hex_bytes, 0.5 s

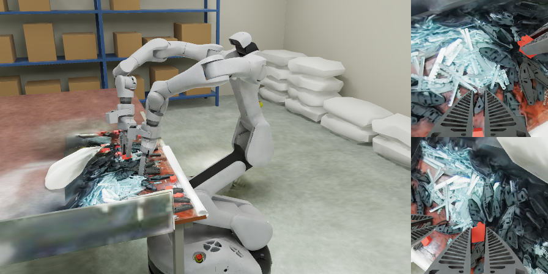R -379 697 1678, -1 97 -25, -67 18 72, 28. L -287 731 1564, -25 96 10, 10 -8 99, 21. Base. Camera 828, 0 34 94, 100 0 0

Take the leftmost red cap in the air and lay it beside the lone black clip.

84C4688129DA81CB0FCD88B084B5EB618A29E6BD31800800800
